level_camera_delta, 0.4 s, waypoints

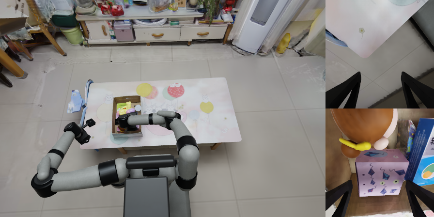R -207 1203 494, 10 99 11, -7 -11 99, 80. L -494 1099 359, -1 100 0, 74 1 -67, 60. Camera 1296, -1 89 46, 100 1 0

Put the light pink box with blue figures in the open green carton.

R497497501501500501500 L500500500500500500501
